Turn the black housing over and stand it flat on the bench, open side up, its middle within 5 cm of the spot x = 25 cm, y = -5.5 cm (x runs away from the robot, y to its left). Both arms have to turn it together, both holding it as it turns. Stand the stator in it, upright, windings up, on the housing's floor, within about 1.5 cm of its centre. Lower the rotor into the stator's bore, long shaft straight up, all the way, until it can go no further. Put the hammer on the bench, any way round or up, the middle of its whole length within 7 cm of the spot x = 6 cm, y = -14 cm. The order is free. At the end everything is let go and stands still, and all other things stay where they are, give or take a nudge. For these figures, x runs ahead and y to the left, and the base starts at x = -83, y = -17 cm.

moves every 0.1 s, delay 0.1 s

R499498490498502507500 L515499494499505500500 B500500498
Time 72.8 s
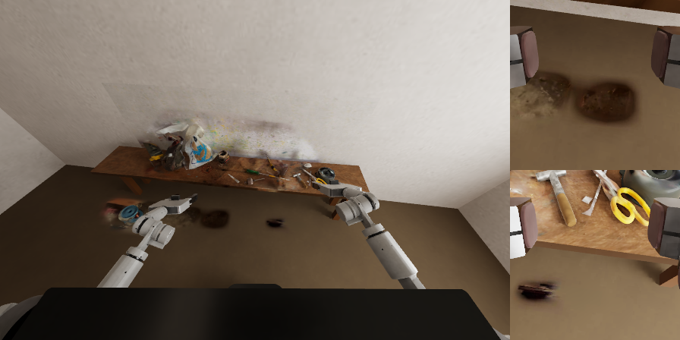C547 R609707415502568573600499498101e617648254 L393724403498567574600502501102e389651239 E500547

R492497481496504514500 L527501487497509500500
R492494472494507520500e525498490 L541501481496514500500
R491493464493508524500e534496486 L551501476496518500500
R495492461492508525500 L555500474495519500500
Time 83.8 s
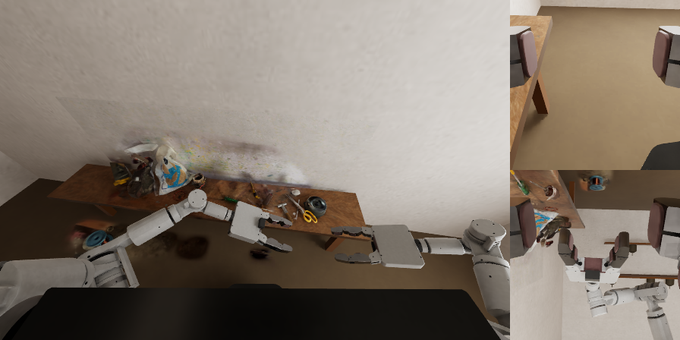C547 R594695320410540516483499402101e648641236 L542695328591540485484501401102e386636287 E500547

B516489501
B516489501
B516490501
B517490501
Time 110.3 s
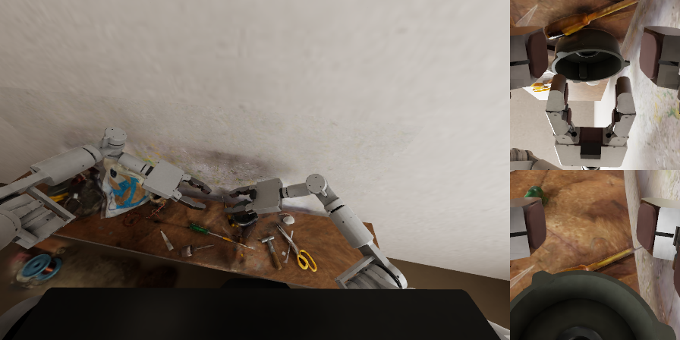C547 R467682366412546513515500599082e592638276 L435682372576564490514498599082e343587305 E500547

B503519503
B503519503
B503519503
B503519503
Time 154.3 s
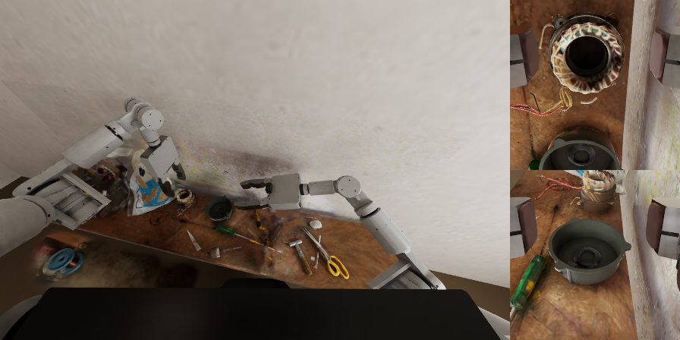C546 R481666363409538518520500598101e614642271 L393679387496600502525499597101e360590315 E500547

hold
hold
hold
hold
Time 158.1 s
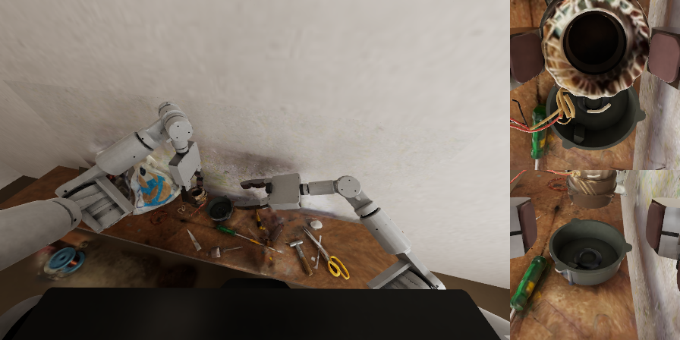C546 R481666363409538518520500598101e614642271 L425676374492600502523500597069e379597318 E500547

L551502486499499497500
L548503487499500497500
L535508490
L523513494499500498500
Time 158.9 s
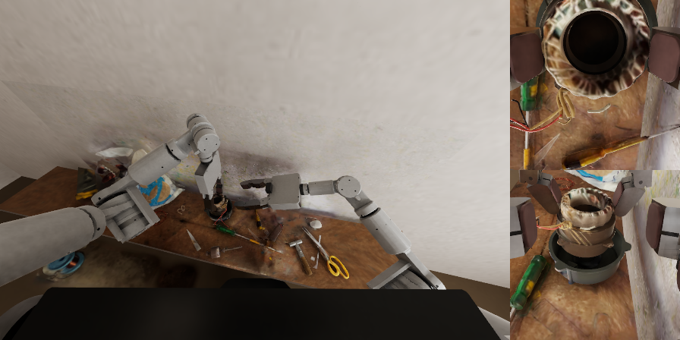C546 R481666363409538518520500598101e614642271 L449684367497600501522500598069e396605316 E500547

L499522499
L499520499
L500515499
L499510499e505509494
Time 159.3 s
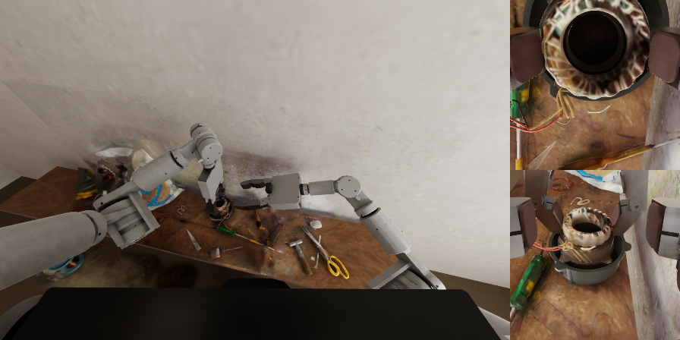C546 R481666363409538518520500598101e614642271 L450692367498600500522500598069e396609314 E500547

L499505500e505508495
L501503499
L501502499
hold
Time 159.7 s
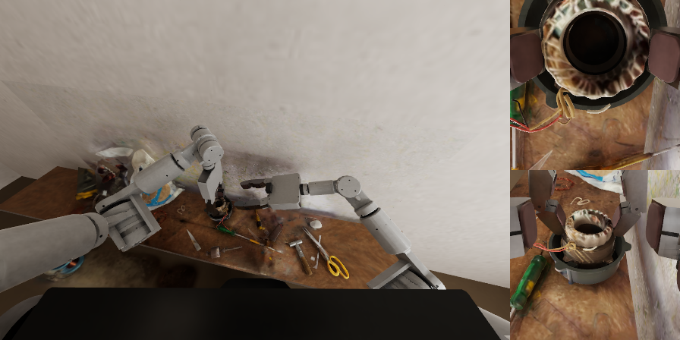C546 R481666363409538518520500598101e614642271 L449694368497600501522499598069e397610313 E500547

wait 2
L500500500500500500540
L500500500500500500540
L500500500500500500524
hold
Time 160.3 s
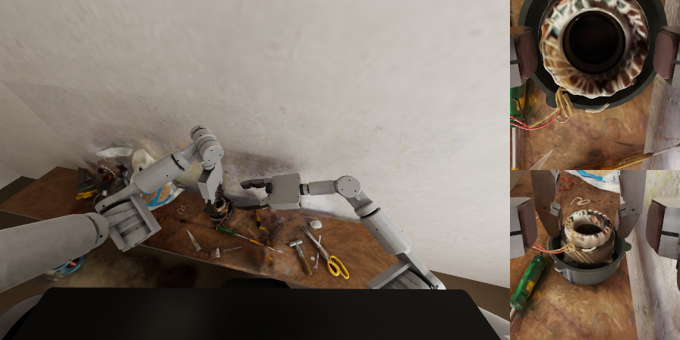C546 R481666363409538518520500598101e614642271 L449694368497600501522499598100e397610313 E500547

L500495500
L500491500
L498479501
L497468501
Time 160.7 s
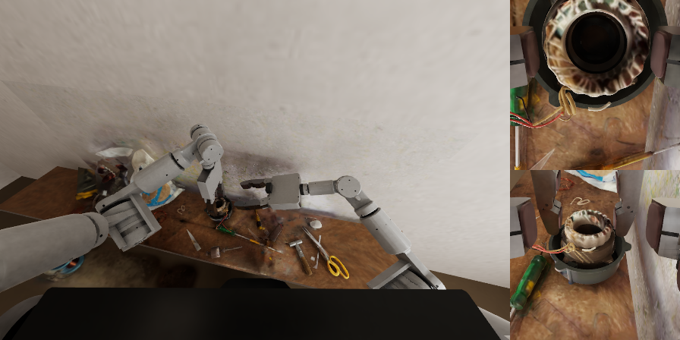C546 R481666363409538518520500598101e614642271 L448691368496600501522500597101e397609314 E500547

L493468504
L488472504
L492485503
L497496502
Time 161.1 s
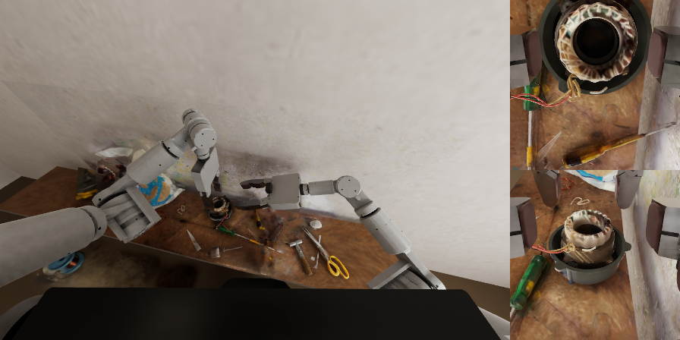C546 R481666363409538518520500598101e614642271 L446679369497600501523499597101e397605316 E500547

hold
hold
hold
hold
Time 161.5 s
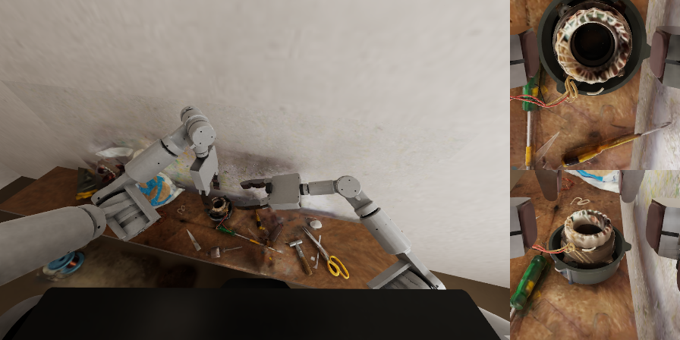C546 R481666363409538518520500598101e614642271 L446678369497600502522499597101e396604317 E500547

hold
hold
hold
hold
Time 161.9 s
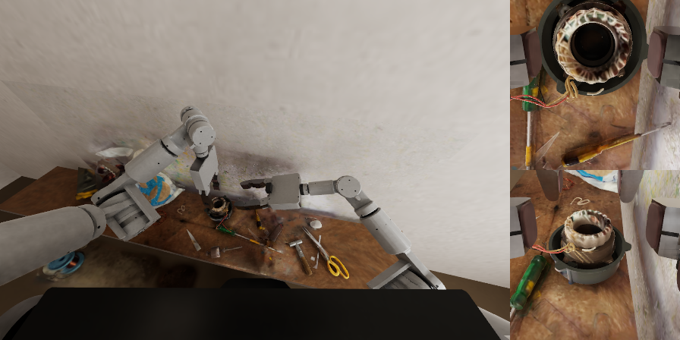C546 R481666363409538518520500598101e614642271 L446678369497600502522499597101e396604317 E500547

hold
hold
hold
hold
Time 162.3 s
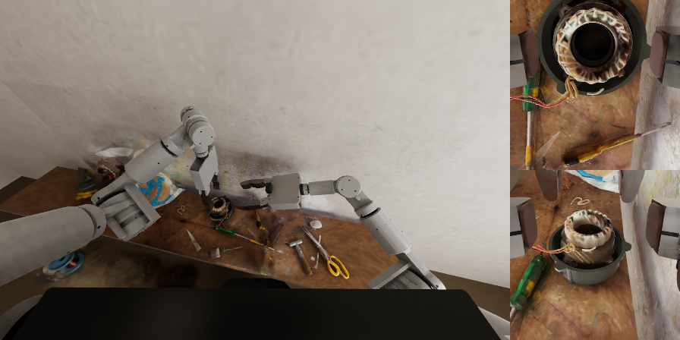C546 R481666363409538518520500598101e614642271 L446678369497600502522499597101e396604317 E500547

hold
hold
hold
hold
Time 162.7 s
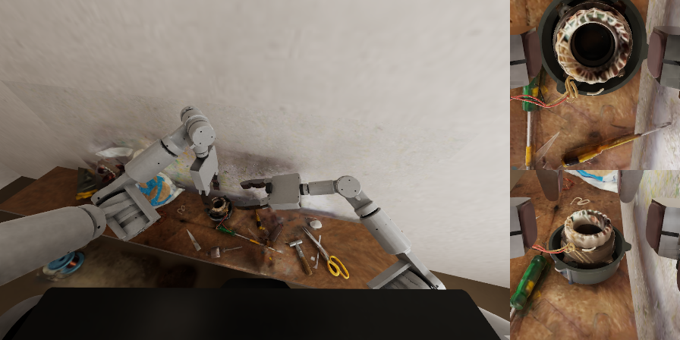C546 R481666363409538518520500598101e614642271 L446678369497600502522499597101e396604317 E500547

hold
hold
hold
hold
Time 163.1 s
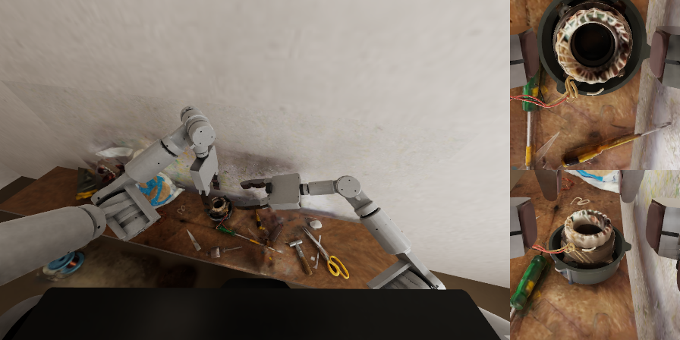C546 R481666363409538518520500598101e614642271 L446678369497600502522499597101e396604317 E500547

hold
hold
hold
hold
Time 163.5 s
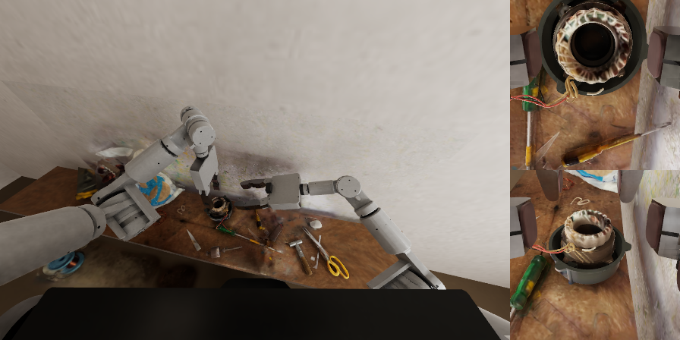C546 R481666363409538518520500598101e614642271 L446678369497600502522499597101e396604317 E500547

hold
hold
hold
hold
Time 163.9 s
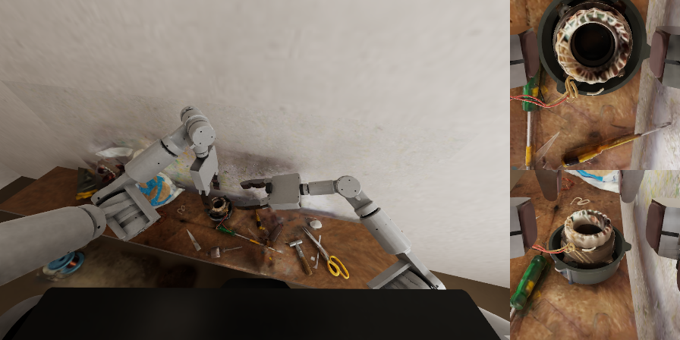C546 R481666363409538518520500598101e614642271 L446678369497600502522499597101e396604317 E500547

hold
hold
hold
hold
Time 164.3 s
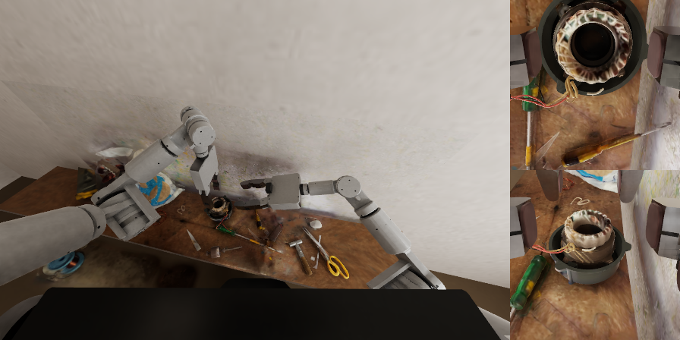C546 R481666363409538518520500598101e614642271 L446678369497600502522499597101e396604317 E500547

hold
hold
hold
hold
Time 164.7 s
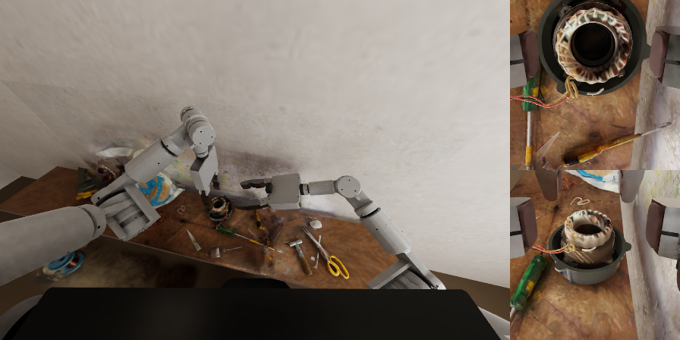C546 R481666363409538518520500598101e614642271 L446678369497600502522499597101e396604317 E500547

hold
hold
hold
hold
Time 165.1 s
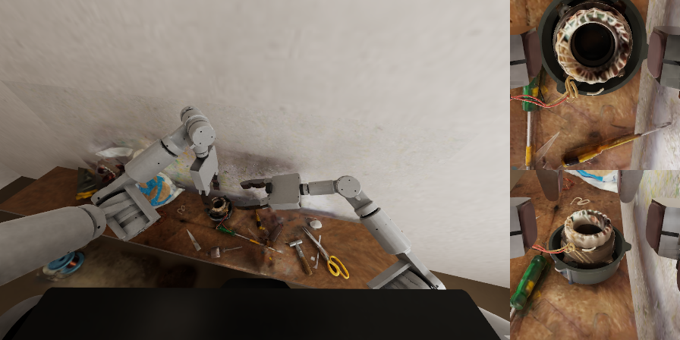C546 R481666363409538518520500598101e614642271 L446678369497600502522499597099e396604317 E500547

hold
hold
hold
hold
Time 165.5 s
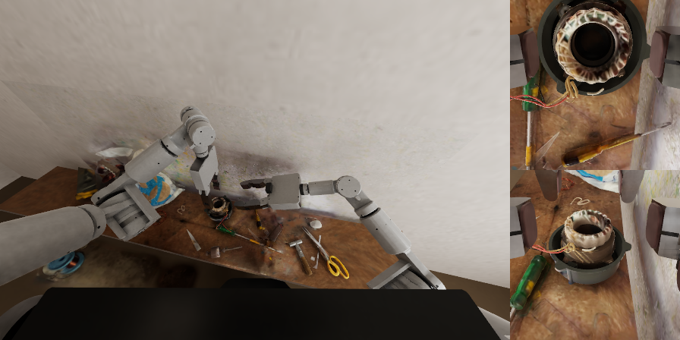C546 R481666363409538518520500598101e614642271 L446678369497600502522499597102e396604317 E500547

hold
hold
hold
hold
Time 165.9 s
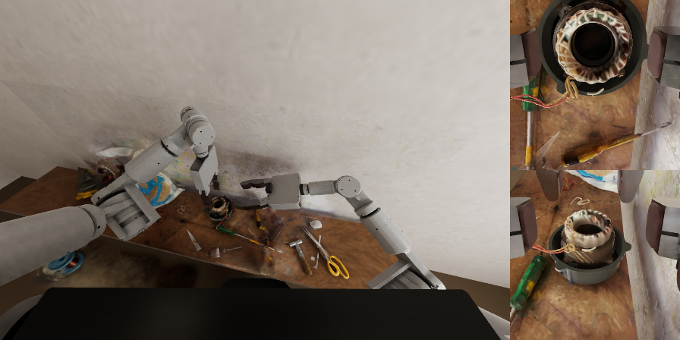C546 R481666363409538518520500598101e614642271 L446678369497600502522499597101e396604317 E500547

hold
hold
hold
hold
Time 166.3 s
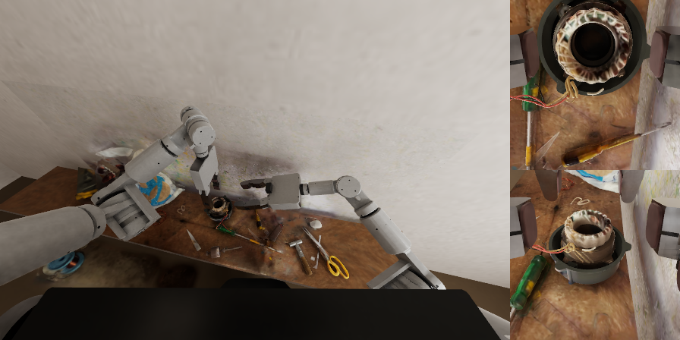C546 R481666363409538518520500598101e614642271 L446678369497600502522499597102e396604317 E500547

hold
hold
hold
hold
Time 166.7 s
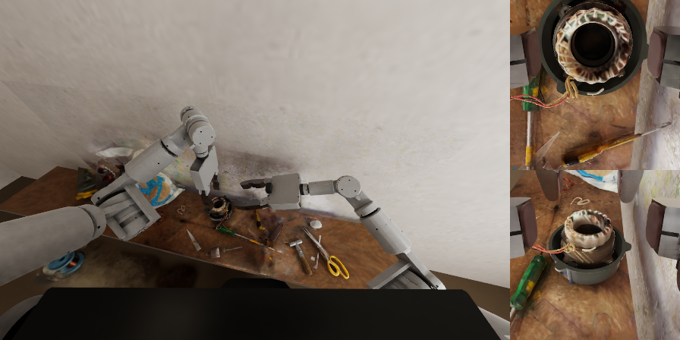C546 R481666363409538518520500598101e614642271 L446678369497600502522499597101e396604317 E500547

hold
hold
hold
hold
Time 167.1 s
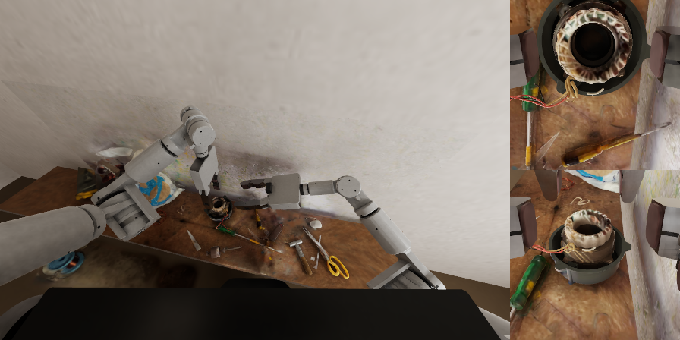C546 R481666363409538518520500598101e614642271 L446678369497600502522499597102e396604317 E500547

hold
hold
hold
hold
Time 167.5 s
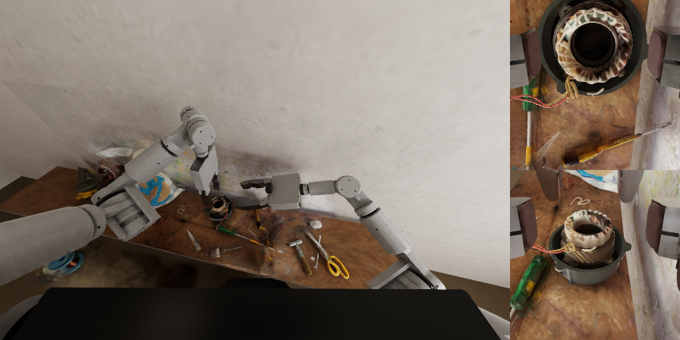C546 R481666363409538518520500598101e614642271 L446678369497600502522499597101e396604317 E500547

hold
R500494500e500494499 L501493500e501493500
R500486500e500487499 L501486500e501486500
R500482500e500482499 L500482500e500482500
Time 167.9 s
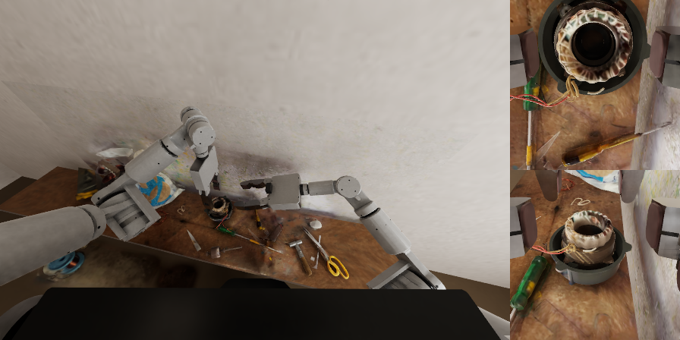C546 R481665363409538518520500598101e614641271 L446677369497600502522499597102e396603317 E500547

R500482500e500482499 L500482500e500482500
R500482500e500482499 L500482500e500482500
R500482500e501482500 L500482500e500482500
R500482500e501482500 L500482500e500482500
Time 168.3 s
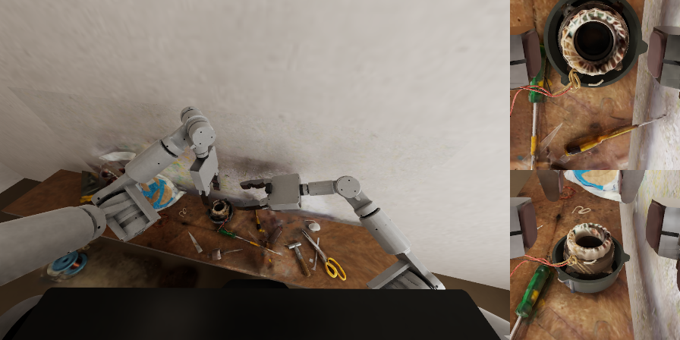C547 R481663365409538518520500598101e615639273 L446675371497600501522499597101e397601319 E500547

R500482500e500482500 L500482500e500482500
R500482500e500482499 L500482500e500482500
R500482500e500482499 L500482500e500482500
R500481500e500482500 L500482500e500482500
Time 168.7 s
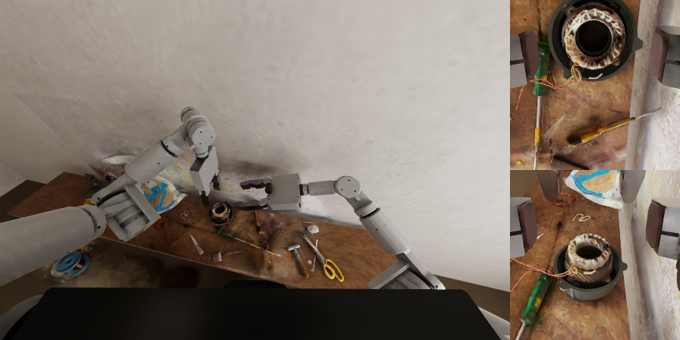C547 R485661367409538518519500598101e619637275 L450673373497600501522499598102e401599320 E500547

R500482500e500482500 L500482500e500482500
R500482500e500482500 L500482500e500482500
R500482500e500482500 L500482500e500482500
R500482500e500482500 L500482500e500482500
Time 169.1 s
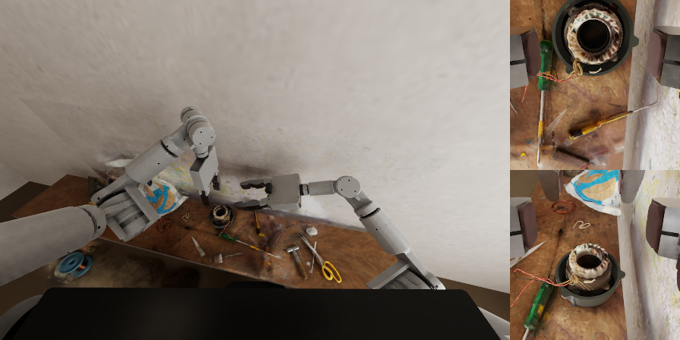C547 R483663366409538518519500598101e617639275 L448675372497600501522499598101e398601320 E500547

R500482500e500482500 L500482500e500482500
R500489500e500489500 L500489500e500489500
R500496500e500496500 L500496500e500496500
Re500500500 Le500499500
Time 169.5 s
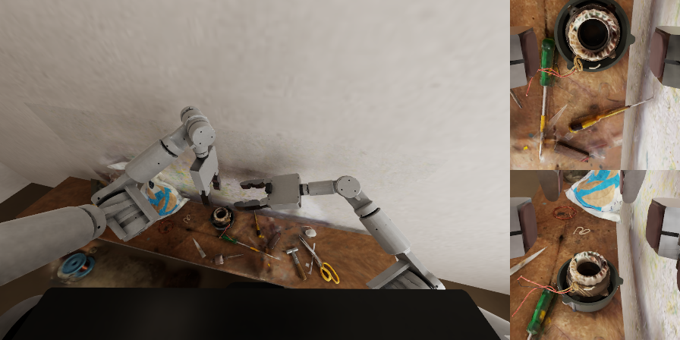C547 R486665364409538518519500598101e620641273 L451677371497600502522499598102e402603318 E500547

Re500500500 Le500499500
Re500500500 Le500499500
hold
hold
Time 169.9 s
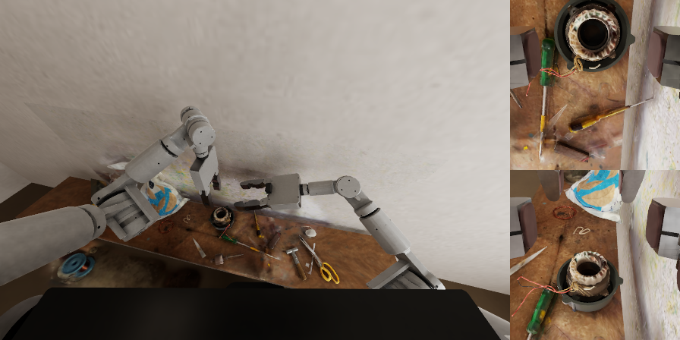C547 R486665364409538518519500598101e620641273 L451677371497600502522499598101e402603318 E500547

hold
hold
hold
hold
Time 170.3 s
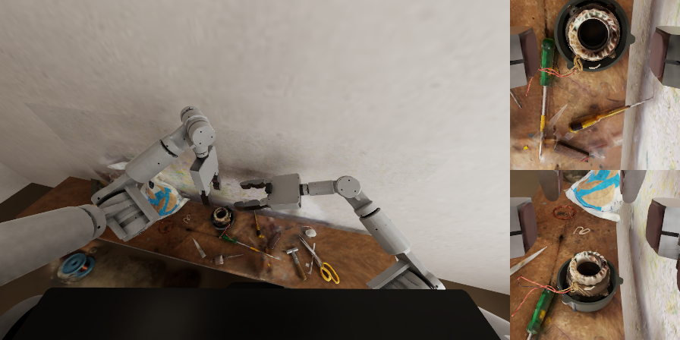C547 R486665364409538518519500598101e620641273 L451677371497600502522499598102e402603318 E500547

hold
hold
hold
hold
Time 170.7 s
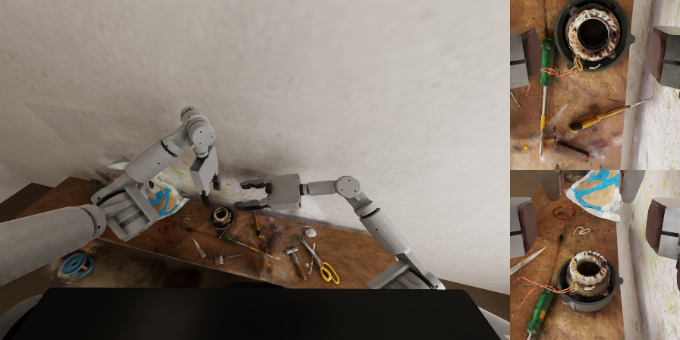C547 R486665364409538518519500598101e620641273 L451677371497600502522499598101e402603318 E500547

hold
hold
hold
hold
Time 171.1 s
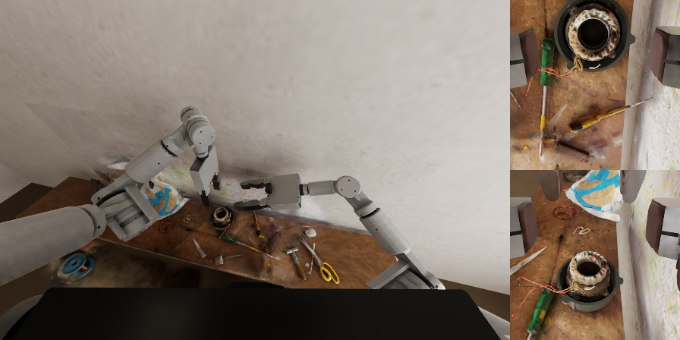C547 R486665364409538518519500598101e620641273 L451677371497600502522499598102e402603318 E500547

hold
hold
hold
hold
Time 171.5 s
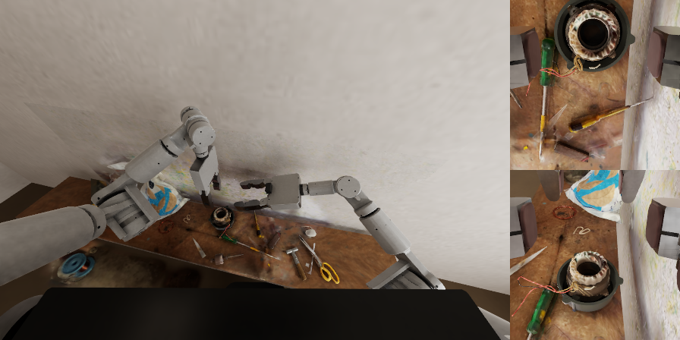C547 R486665364409538518519500598101e620641273 L451677371497600502522499598100e402603318 E500547

hold
hold
hold
hold
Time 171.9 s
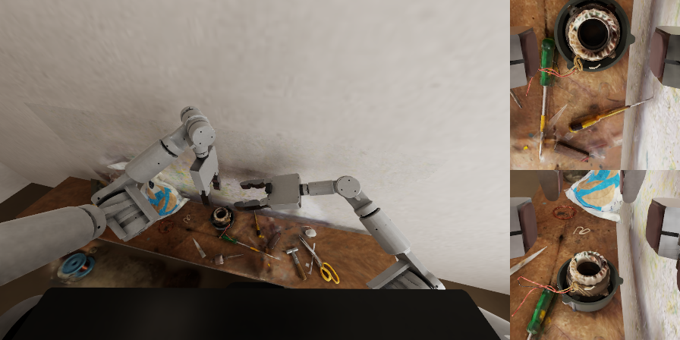C547 R486665364409538518519500598101e620641273 L451677371497600502522499598102e402603318 E500547

hold
hold
hold
hold
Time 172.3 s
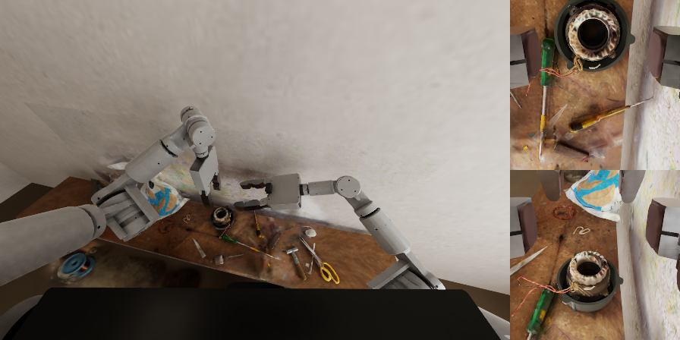C547 R486665364409538518519500598101e620641273 L451677371497600502522499598101e402603318 E500547

hold
hold
hold
hold
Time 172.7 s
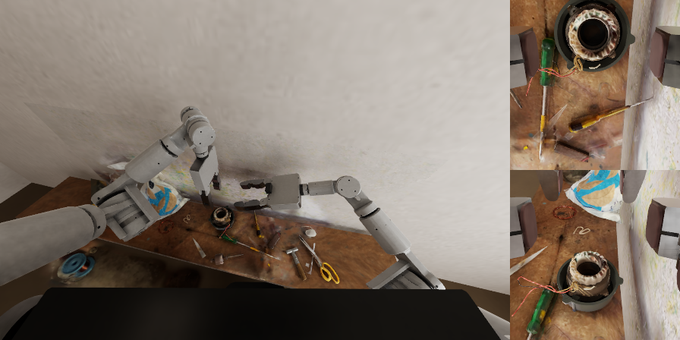C547 R486665364409538518519500598101e620641273 L451677371497600502522499598102e402603318 E500547

hold
hold
hold
hold
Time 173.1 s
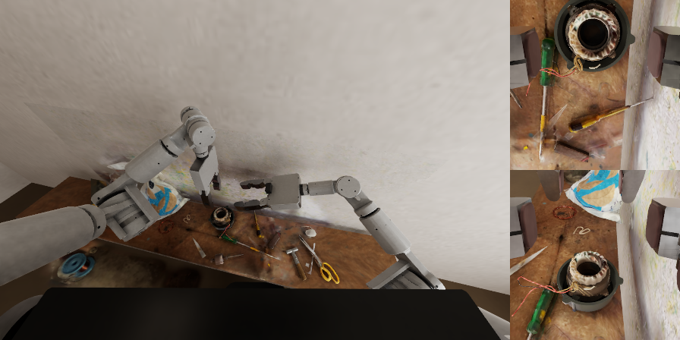C547 R486665364409538518519500598101e620641273 L451677371497600502522499598100e402603318 E500547

hold
hold
hold
hold
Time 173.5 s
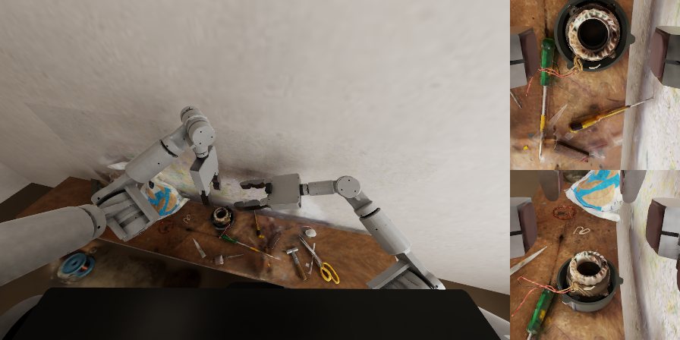C547 R486665364409538518519500598101e620641273 L451677371497600502522499598102e402603318 E500547

hold
hold
L501511491500498501500
L502524481500496501500
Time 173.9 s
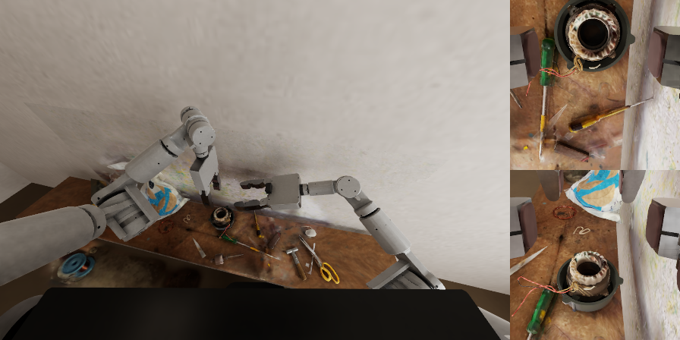C547 R486665364409538518519500598101e620641273 L451678370497600502521499598100e401605317 E500547

L503538469500494501500
L503546462499492502500
L504550456499492502500
L504549455499492502500e516548456
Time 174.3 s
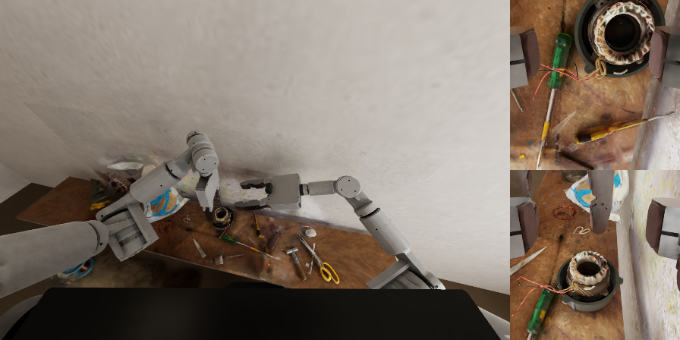C547 R486665364409538518519500598101e620641273 L453694357495600501511500599102e402618308 E500547

L506544449498492503500e527547451
L512540443498490504500
L513531441498490505500
L512525439498490507500e538527450
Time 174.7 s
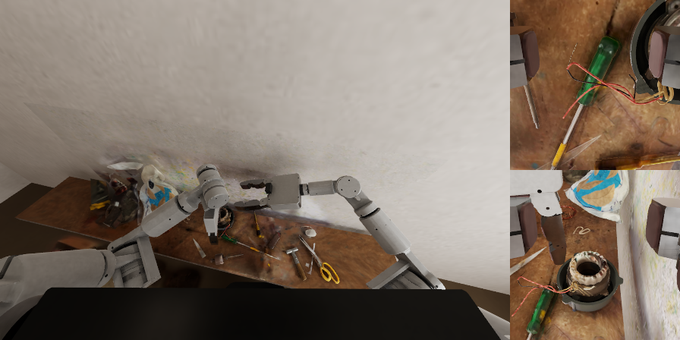C547 R486665364409538518519500598101e620641273 L454712337489599499496501600101e409634291 E500547

L511519448498492506500e541522450
L513516453497493504500
L507509473499496502500
L504504486500499501500e517505478
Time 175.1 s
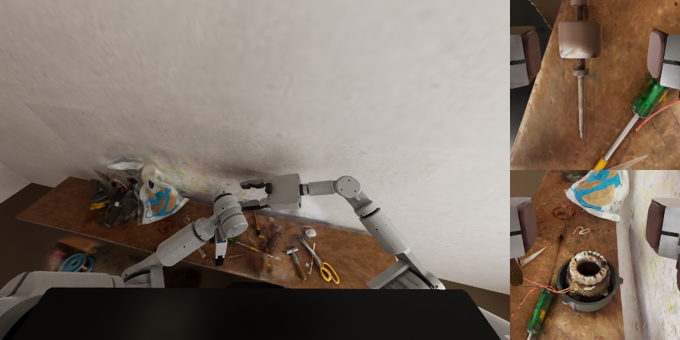C547 R486665364409538518519500598101e620641273 L458719319482598495485502599100e421642275 E500547

L501502494e515503484
L503501495
hold
hold
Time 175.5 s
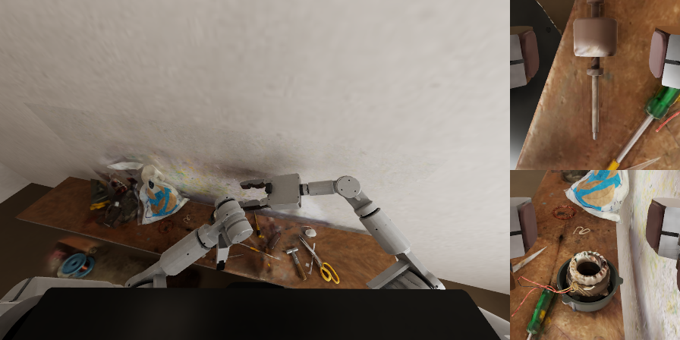C547 R486665364409538518519500598101e620641273 L460720315481598495484502599101e425644269 E500547

hold
hold
hold
hold
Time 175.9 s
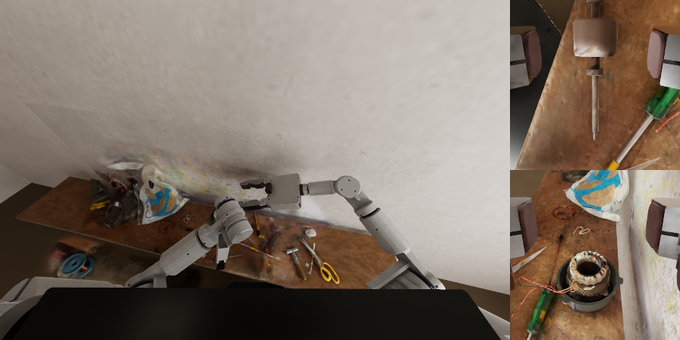C547 R486665364409538518519500598101e620641273 L460720315481598495484502599101e425644269 E500547

hold
hold
hold
hold
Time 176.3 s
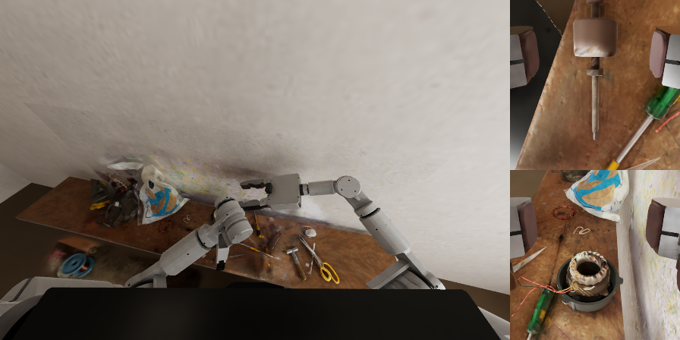C547 R486665364409538518519500598101e620641273 L460720315481598495484502599101e425644269 E500547

hold
hold
hold
hold
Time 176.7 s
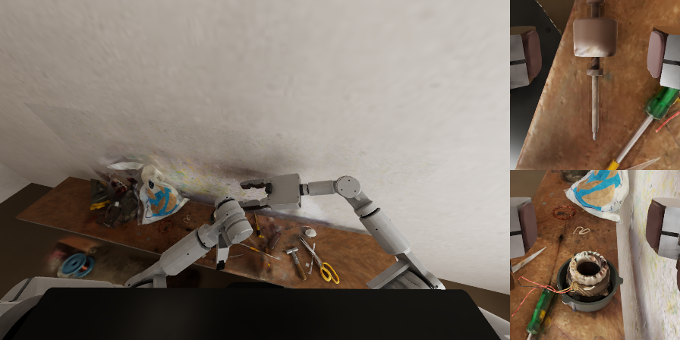C547 R486665364409538518519500598101e620641273 L460720315481598495484502599101e425644269 E500547

hold
hold
hold
hold
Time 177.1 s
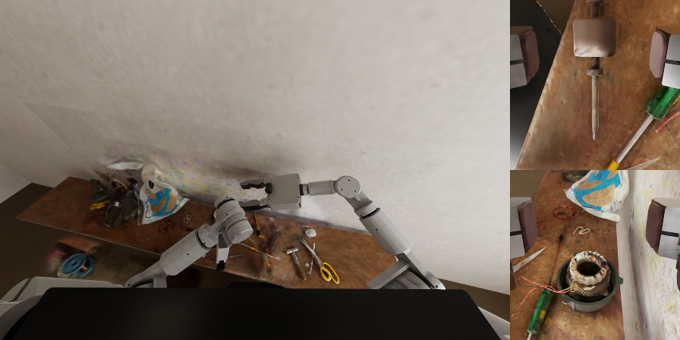C547 R486665364409538518519500598101e620641273 L460720315481598495484502599101e425644269 E500547

hold
hold
hold
hold
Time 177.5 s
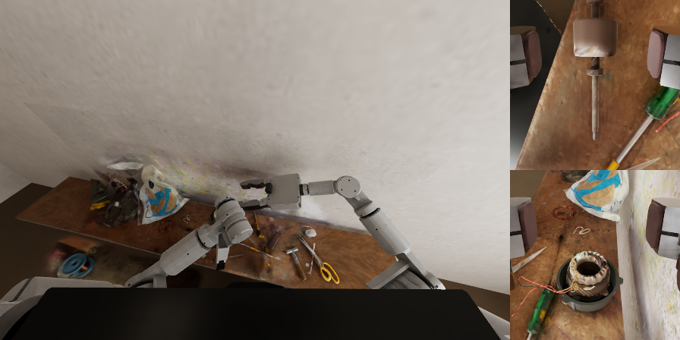C547 R486665364409538518519500598101e620641273 L460720315481598495484502599101e425644269 E500547

hold
hold
hold
hold
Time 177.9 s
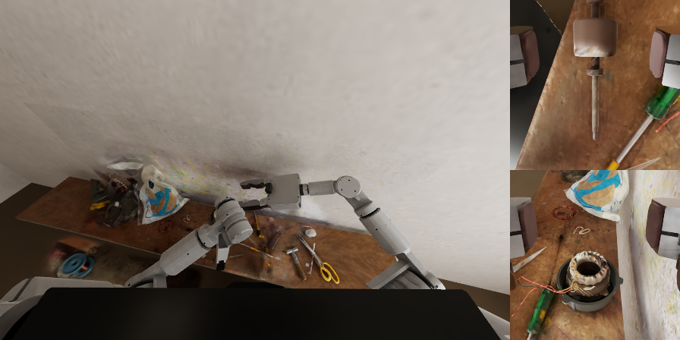C547 R486665364409538518519500598101e620641273 L460720315481598495484502599101e425644269 E500547

hold
hold
hold
hold
